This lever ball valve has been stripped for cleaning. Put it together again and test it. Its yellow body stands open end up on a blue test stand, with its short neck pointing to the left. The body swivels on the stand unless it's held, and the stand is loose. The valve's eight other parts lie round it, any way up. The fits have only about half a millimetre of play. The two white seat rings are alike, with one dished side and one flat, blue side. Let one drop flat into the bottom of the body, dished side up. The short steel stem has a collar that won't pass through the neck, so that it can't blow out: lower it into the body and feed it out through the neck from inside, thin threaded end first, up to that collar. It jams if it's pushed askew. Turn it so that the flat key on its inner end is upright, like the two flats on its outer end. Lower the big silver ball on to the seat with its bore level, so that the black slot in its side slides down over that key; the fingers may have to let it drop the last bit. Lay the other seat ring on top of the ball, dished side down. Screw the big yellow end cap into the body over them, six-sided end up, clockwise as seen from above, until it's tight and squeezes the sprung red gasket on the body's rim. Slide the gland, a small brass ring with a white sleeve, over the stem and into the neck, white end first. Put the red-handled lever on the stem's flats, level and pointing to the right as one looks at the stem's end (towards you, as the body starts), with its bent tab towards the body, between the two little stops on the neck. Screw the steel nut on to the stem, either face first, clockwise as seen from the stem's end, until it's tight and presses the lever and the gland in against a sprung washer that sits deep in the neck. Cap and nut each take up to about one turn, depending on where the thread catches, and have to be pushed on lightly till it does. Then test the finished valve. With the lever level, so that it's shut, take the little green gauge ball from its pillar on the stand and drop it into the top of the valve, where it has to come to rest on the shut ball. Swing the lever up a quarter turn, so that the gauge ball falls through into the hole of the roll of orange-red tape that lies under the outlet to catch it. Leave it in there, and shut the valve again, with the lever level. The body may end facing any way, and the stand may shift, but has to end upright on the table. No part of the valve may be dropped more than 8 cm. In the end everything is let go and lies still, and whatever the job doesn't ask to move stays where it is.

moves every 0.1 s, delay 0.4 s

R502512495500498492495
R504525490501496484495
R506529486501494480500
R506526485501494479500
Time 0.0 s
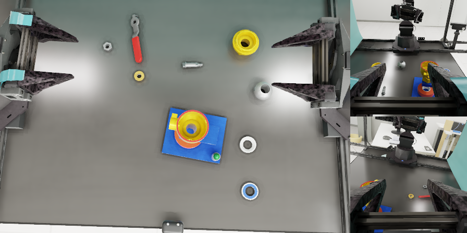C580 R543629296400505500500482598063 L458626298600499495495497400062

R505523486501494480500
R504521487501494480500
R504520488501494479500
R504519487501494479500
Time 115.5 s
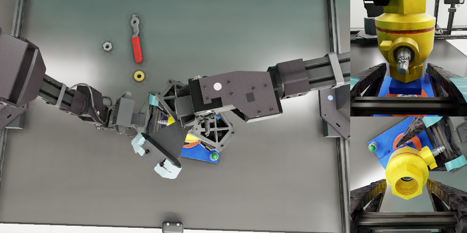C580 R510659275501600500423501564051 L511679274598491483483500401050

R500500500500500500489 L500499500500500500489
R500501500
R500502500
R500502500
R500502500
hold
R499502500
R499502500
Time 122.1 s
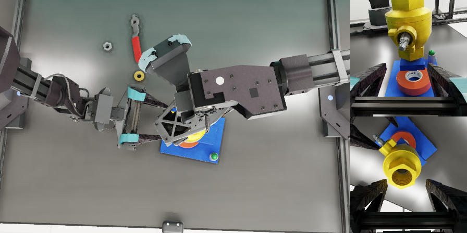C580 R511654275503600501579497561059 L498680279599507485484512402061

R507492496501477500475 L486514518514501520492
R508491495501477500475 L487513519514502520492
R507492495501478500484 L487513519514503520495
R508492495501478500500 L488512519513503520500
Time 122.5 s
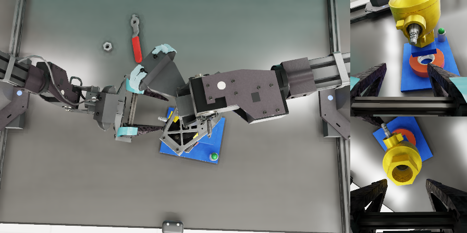C580 R512653274504600502559496580059 L496681285595530489480528406061

R507492496501478501500 L490509519512503519500
R507491496500478501500 L491508518512504519500
R507491495500478501500 L491508518511505519500
R507491496500478501500 L491508517511506520500
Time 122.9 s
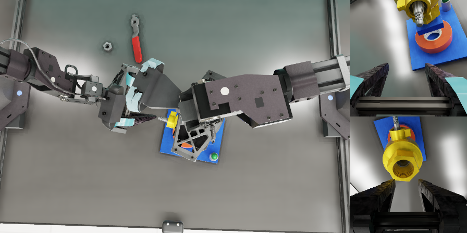C580 R514653274505600504534494594034 L492684291585552492469539413054

R507493495501477500500 L492508518510506520500
R506492495501477501500 L492508518510507520500
R506493495500478501500 L492508517508507521500
R507492495500478501500 L492507516506506521500
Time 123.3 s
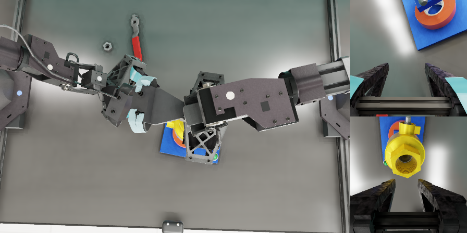C580 R516653273504600506507494600034 L488686296571570496454543423054

R507492496500478501500 L491507515505506521500
R506493495501478501500 L491510515504507522500
R506493494501478501500 L491512516503508523500
R507493495500477500500 L490512516503508523500
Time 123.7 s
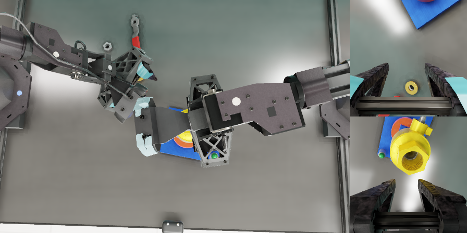C580 R517653273504600508479493598034 L486687302553585499436539434054

R507493495500477500500 L490511515502507523500
R506493496500478500500 L491511515501507524500
R506493494500478501500 L491511514500508524500
R507493495500478501500 L491511514499508524500
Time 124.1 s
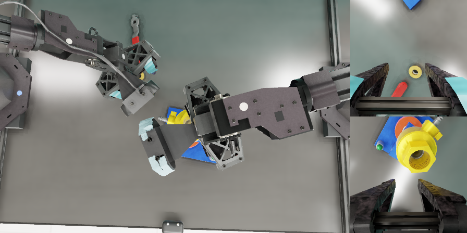C580 R518652272503599510452492588034 L483688307532595500421526444054

R507494495500478501500 L493509510499504516500
R507494495500477500500 L496507505499501508500
R506494495500477500500 L498507502499500504500
R506494494500478500500 L499507500499500503500
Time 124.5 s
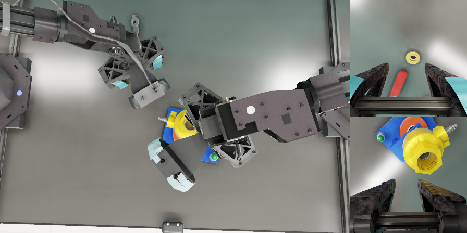C580 R520652272501599511430493571034 L480690311506600501411506454054

R506494494500478501500 L498507500
R507494494500478500500 L499506500
R507495495500477500500 L499505501
R507495495500478500500 L499504501
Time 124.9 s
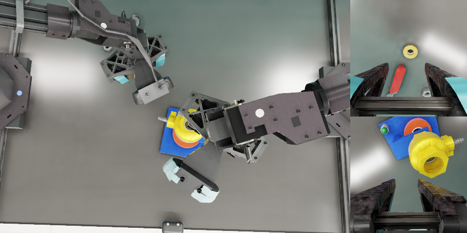C580 R521652271499599512413493549034 L480690313501600500410501456054

R507495495500478500500 L499502500
R507495495500478500500
R507496494500478500500
R507496494500478500500
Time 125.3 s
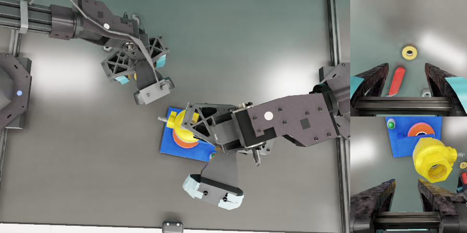C580 R522651271497599512403494522034 L479692313499600500411499455054

R507496494500477500500
R507496495500477499500
R507503494500478499500
R506509491500478499500
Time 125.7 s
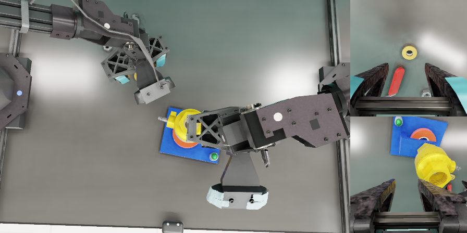C580 R524651270495599512400495495034 L479692313499600500411499455054

R505522488500480500500
R504531485501481500500
R503531486501484499500
R503535486501486498500
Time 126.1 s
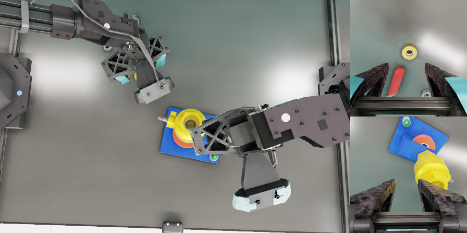C580 R525653269493599512406497467034 L479692313499600500411499455054

R503541486501486498500
R503542486501486498500
R503531489501490498500
R503526491501492498500
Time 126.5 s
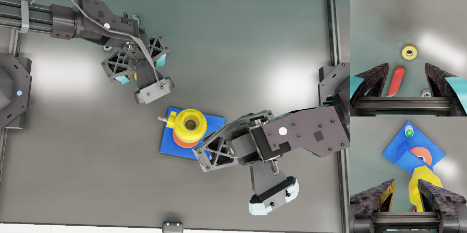C580 R525662265490599511414497448034 L479692313499600500411499455054

R503524492501493498500
R504524492501493498500
R504520493501494498500
R504517493501495498500
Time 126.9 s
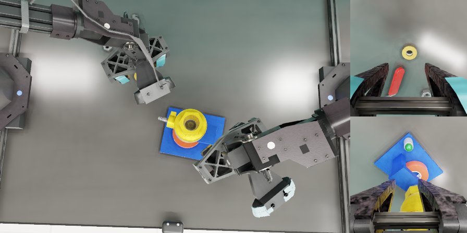C580 R525673262489599511422498437034 L479692313499600500411499455054

R504515495501495498500
R504514495500496498500
R504513495500496498500
R503513495501497498500
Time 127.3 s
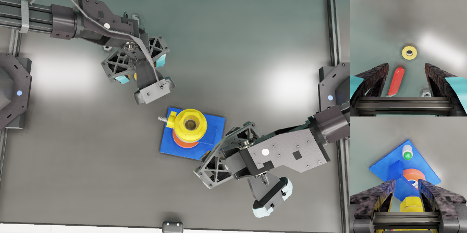C580 R525679261489599511427499432034 L479692313499600500411499455054

R504513494501497498500
R504510495500497498500
R504507497
R504505498
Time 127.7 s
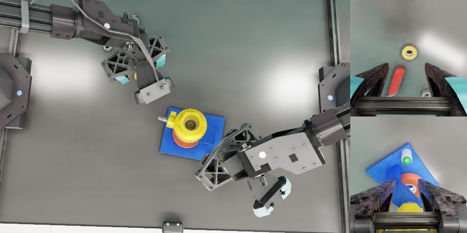C580 R525682260489599511430500429034 L479692313499600500411499455054

R504505498
R504505499
R503503499
R502502499
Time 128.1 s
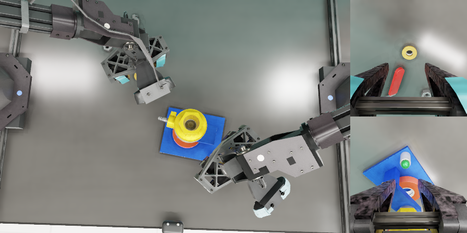C580 R525683259488599511432500427034 L479692313499600500411499455054

R501501499
hold
hold
hold
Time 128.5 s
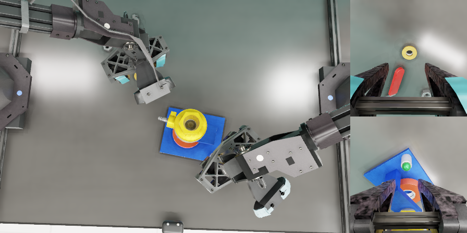C580 R525684259490599511431501427034 L479692313499600500411499455054

hold
L499508499
L498515499
L496515499
L495516499
L495515498
L495515498501499501500
L495512499
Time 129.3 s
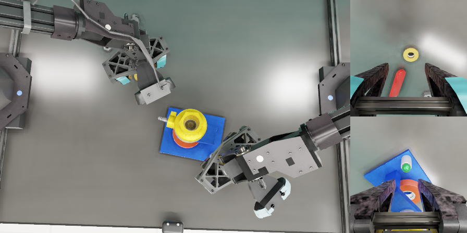C580 R526684259490599511432501427034 L480694313500600500411500455054

L496511498
L496512498
L496513498
L496512498
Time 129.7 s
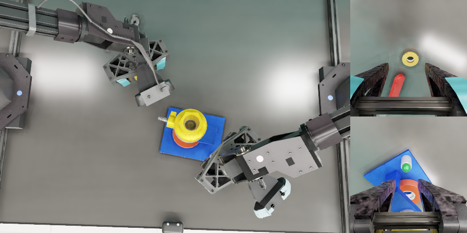C580 R526684259490599511432501427034 L479698313500600501411500454054

L496509498
L496506498
L496505498
L495504498
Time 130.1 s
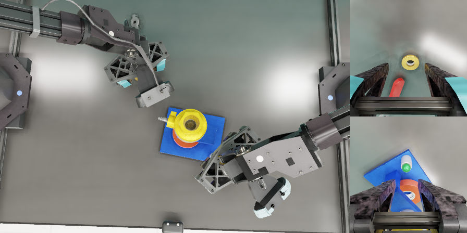C580 R526684259490599511432501427034 L479700313500600501411501454054

L495504498
L496504498
L497503498
L498502498
hold
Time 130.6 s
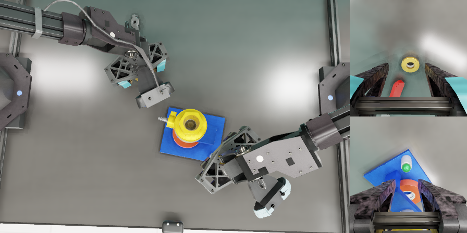C580 R526684259490599511432501427034 L479701313500600501411500454054

hold
hold
hold
L500500500500500500462
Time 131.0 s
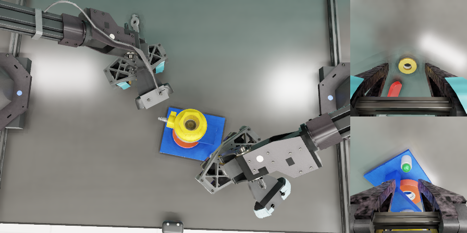C580 R526684259490599511432501427034 L478702313499600501411500454054

L500500500500500500462
L500500500500500500475
L500500500500500500491
L500500500500500500491
L500500500500500500491
L500488500
